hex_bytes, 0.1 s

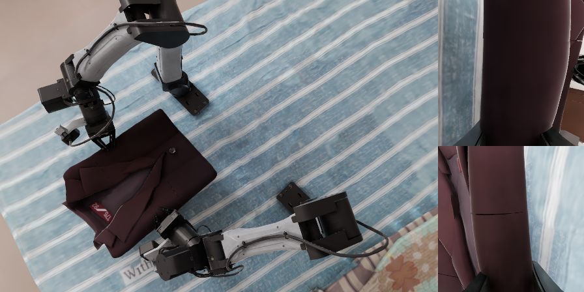R -296 942 179, 22 61 -76, -38 77 51, 27. L -151 932 6, -64 56 53, -37 -83 42, 28. Camera 1245, 0 98 19, 100 0 0

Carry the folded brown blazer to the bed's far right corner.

84C81E7BD800812809FFF83C8438457FC7E4808FFF
